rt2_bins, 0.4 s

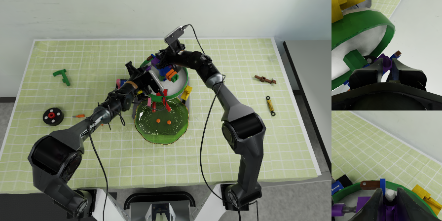R 538 -16 224, 60 58 -56, 70 -72 0, 15. L 480 39 197, 84 -38 -39, 54 52 66, 14. Camera -3 1 868, 41 -4 -91, -4 -100 3

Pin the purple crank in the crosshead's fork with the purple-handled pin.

0 128 128 128 128 128 128 255 132 124 129 129 129 128 255
